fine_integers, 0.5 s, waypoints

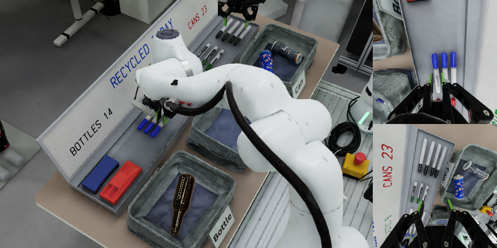R 558 -286 189, 0 -1 -100, -94 -34 0, 69. L 605 146 75, 0 14 -99, 100 -1 0, 24. Camera 98 865 1199, 30 -52 -80, -86 -51 1
55779,-28590,18871,25634,-18071,66,6939,60467,14614,7487,-21646,-21324,-1511,2423

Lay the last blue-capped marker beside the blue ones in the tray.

55779,-28582,18865,25607,-18085,92,6951,56687,11406,13828,-25432,-17028,-1195,2068
